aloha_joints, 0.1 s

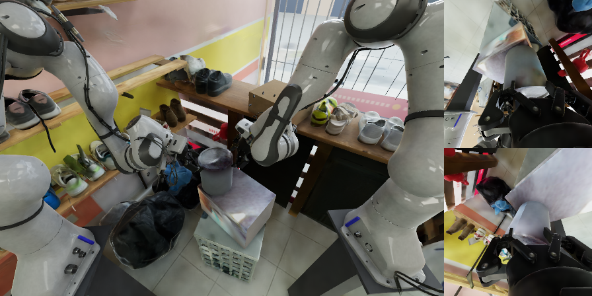R joints 15 38 28 -143 4 206 -68, 373 -68 -20, 22 46 -86, -96 -5 -27, 83. L joints 8 47 -46 -147 -8 208 64, 355 83 -18, 16 -56 -81, 97 22 4, 82. Camera -235 0 624, 73 -3 -69, -6 -100 -2
[0.136, 0.827, -0.805, -2.570, -0.145, 3.634, 1.119, 0.93, 0.260, 0.664, 0.493, -2.503, 0.074, 3.587, -1.191, 0.93]

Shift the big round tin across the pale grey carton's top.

[0.170, 0.835, -0.813, -2.580, -0.120, 3.632, 1.110, 0.93, 0.239, 0.672, 0.503, -2.489, 0.054, 3.574, -1.188, 0.93]
